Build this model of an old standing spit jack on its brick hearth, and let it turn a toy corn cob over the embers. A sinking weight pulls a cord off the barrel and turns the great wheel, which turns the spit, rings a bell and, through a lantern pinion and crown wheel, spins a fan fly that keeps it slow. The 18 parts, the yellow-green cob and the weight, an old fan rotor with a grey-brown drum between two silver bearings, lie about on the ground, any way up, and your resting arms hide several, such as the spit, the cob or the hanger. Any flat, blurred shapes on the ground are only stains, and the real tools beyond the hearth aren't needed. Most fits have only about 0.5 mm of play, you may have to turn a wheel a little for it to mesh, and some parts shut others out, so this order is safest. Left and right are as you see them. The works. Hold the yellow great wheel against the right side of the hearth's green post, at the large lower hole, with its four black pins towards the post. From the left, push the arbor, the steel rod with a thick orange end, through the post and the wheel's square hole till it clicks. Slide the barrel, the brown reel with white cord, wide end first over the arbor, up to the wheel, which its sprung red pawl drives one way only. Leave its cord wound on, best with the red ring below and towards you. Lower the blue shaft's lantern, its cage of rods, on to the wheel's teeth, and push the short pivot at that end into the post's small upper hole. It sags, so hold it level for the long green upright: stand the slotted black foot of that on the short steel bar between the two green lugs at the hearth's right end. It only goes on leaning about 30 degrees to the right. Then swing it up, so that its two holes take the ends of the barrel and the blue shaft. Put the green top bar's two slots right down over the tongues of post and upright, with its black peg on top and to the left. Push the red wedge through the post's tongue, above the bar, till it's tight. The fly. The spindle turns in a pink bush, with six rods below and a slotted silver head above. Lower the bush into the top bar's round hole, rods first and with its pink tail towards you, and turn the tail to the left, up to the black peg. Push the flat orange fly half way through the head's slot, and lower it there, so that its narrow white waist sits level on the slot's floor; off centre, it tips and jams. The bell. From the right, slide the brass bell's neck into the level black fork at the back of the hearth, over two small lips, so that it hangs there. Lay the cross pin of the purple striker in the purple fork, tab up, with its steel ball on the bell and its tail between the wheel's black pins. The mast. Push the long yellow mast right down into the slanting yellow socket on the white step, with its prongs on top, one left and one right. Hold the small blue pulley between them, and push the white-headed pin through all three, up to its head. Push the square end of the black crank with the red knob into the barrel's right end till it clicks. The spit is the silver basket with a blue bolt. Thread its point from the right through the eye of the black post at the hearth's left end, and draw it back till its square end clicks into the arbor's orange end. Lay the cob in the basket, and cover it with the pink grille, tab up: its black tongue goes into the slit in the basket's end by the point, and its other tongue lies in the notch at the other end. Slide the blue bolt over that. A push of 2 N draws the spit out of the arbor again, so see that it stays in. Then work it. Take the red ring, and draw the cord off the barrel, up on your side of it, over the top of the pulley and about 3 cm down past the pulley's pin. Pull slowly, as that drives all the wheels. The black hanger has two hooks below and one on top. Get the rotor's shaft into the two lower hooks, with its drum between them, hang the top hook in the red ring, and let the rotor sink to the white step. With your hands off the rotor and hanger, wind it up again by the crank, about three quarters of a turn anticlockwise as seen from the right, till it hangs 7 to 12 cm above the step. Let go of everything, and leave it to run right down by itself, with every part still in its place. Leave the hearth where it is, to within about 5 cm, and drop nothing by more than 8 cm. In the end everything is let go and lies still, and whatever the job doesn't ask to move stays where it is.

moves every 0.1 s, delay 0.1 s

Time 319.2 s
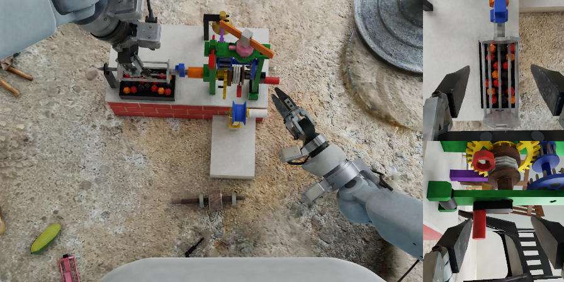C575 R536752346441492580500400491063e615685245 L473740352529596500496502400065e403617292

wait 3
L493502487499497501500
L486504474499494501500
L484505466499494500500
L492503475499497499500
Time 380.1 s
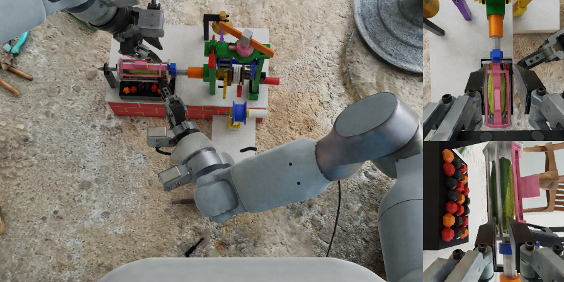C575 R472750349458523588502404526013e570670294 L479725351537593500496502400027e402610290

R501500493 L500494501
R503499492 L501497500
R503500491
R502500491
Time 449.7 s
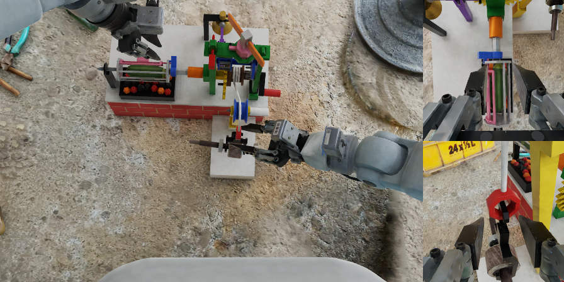C575 R514747315414545524528503596038e633646261 L479724351537593501496502400027e401609289

R523488491
R529483489
R534478487
R535475487
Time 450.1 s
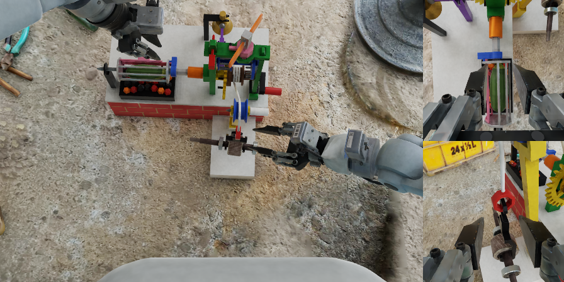C575 R524741312414545524528503596038e638641255 L479724351537593501496502400027e401609289

R521485492
R506496497
R498501497
R499502497
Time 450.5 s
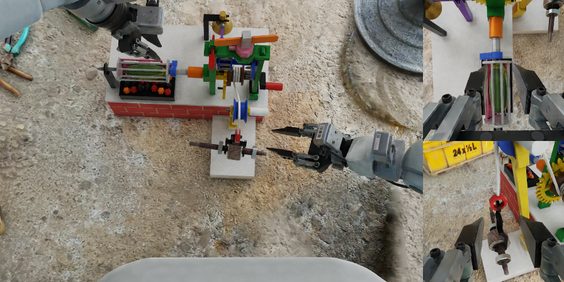C575 R530737310414545524528503596038e641636249 L479724351537593501496502400027e401609289

R499502497
R499502498
hold
hold
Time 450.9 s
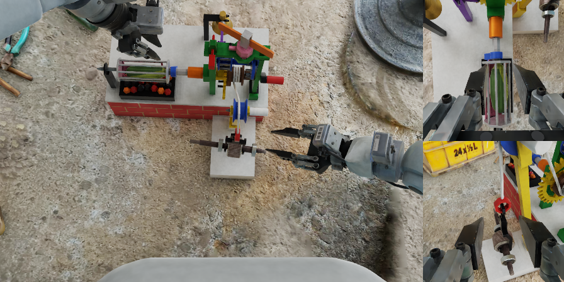C575 R529737310414545524528503596038e641637249 L479724351537593501496502400027e401609289

hold
hold
hold
hold
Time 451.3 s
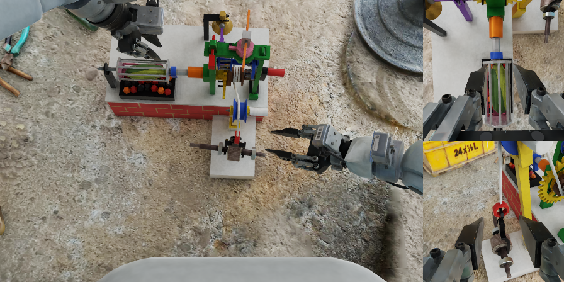C575 R529737310414545523528504596038e641637249 L479724351537593501496502400027e401609289

hold
hold
hold
hold
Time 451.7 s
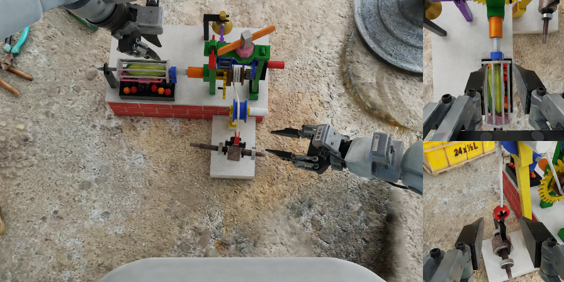C575 R529737310414546523528504596038e641637249 L479724351537593501496502400027e401609289

hold
hold
hold
hold
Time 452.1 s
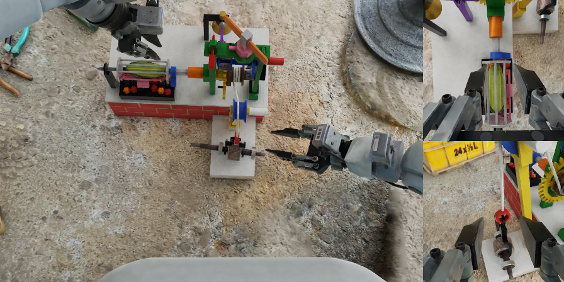C575 R529737310414546523528504596038e641637249 L479724351537593501496502400027e401609289

hold
hold
hold
hold
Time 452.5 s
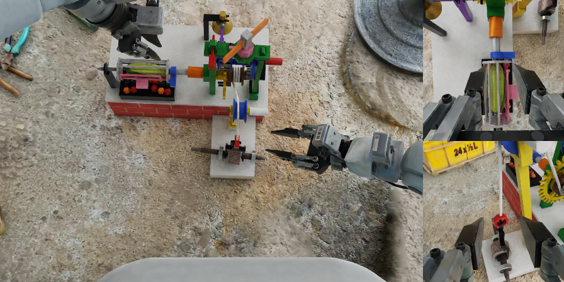C575 R529737310414546523528504596038e641637249 L479724351537593501496502400027e401609289

hold
hold
hold
hold
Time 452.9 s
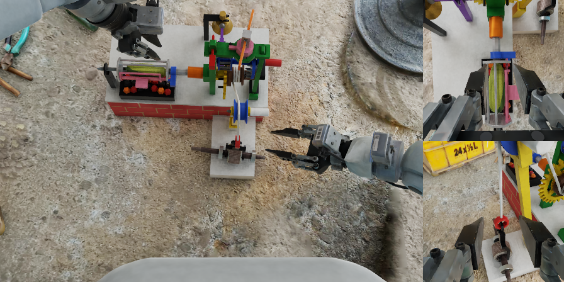C575 R529737310414546523528504596038e641637249 L479724351537593501496502400027e401609289

hold
hold
R505501514499498498507
R509503528499496495507
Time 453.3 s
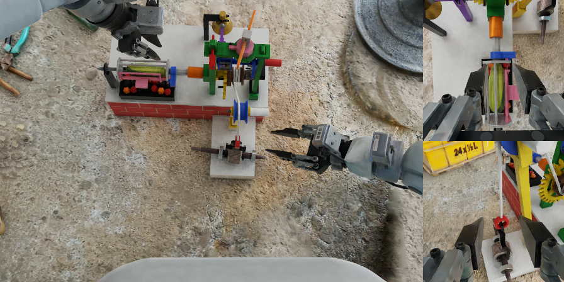C575 R530738310414547521527505596040e640637251 L479724351537593501496502400027e401609289

R510501537500496494505
R510501537500496494500
R511502537500495494500
R511501537500496494500
